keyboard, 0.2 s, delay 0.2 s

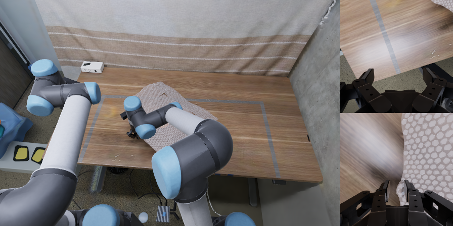R -167 1002 548, 0 100 0, 78 0 63, 26. L -437 782 532, 0 100 -1, 92 0 -39, 85. Camera 1046, 0 82 57, 100 0 0

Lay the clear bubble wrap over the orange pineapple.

R> x1
